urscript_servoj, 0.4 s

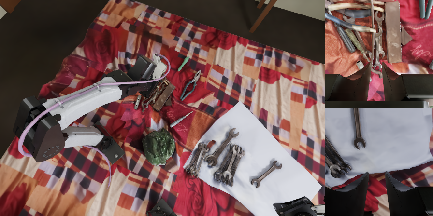R joints -31 101 85 -52 -9 -19, 336 -416 146, 40 -6 -91, -17 -98 -1, 32. L joints 4 79 50 -27 -1 -2, 316 255 101, 54 5 -84, 11 -99 1, 21. Camera 155 4 756, 21 22 -95, 73 -68 0
servoj([-0.5441, 1.7589, 1.4915, -0.9107, -0.1523, -0.3348]) # right
rq_move(162) # right
servoj([0.0723, 1.3847, 0.8666, -0.4781, -0.0128, -0.0398]) # left
rq_move(193) # left

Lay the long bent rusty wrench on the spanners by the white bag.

rq_move(161) # right
servoj([0.1226, 1.4446, 0.7805, -0.3171, 0.0234, 0.0287]) # left
rq_move(194) # left
